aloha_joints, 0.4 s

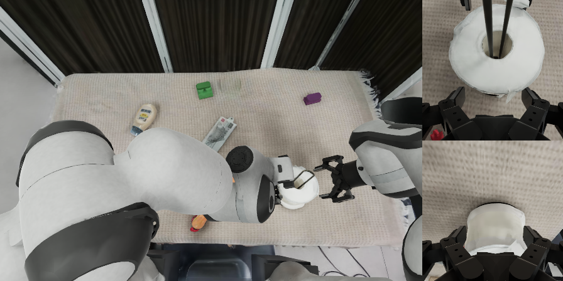R joints 13 2 -43 -154 35 131 -20, 318 -348 90, -3 50 -86, -100 -10 -2, 80. L joints -14 23 -44 -140 -50 182 37, 308 -206 82, 4 -46 -89, -100 -10 1, 80. Camera 118 -14 888, 40 4 -92, 4 -100 -3
[-0.249, 0.405, -0.775, -2.445, -0.868, 3.172, 0.640, 0.94, 0.229, 0.029, -0.750, -2.687, 0.619, 2.284, -0.348, 0.95]

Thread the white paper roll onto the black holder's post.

[-0.076, 0.020, -0.893, -2.578, -1.008, 2.886, 0.684, 1.00, 0.134, -0.148, -0.792, -2.593, 0.330, 2.108, -0.153, 1.00]
